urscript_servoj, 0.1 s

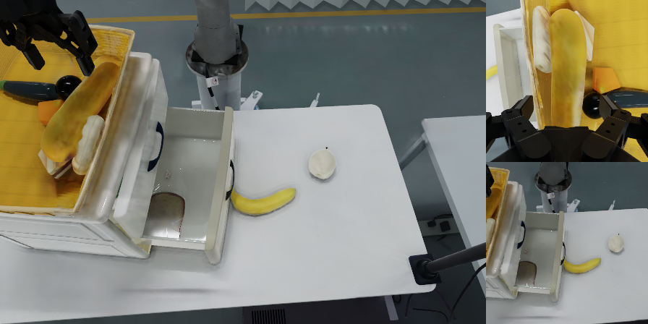R joints -14 -3 -2 -99 2 102 -57, 556 -144 477, 12 0 -99, -6 -100 -1, 80. Camera 909 195 865, -47 -5 -88, -11 99 1
servoj([-0.2362, -0.0520, -0.0288, -1.7195, 0.0313, 1.7860, -0.9965])
rq_move(15)

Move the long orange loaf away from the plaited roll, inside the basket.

servoj([-0.2397, -0.0712, -0.0320, -1.7589, 0.0282, 1.8213, -0.9922])
rq_move(16)
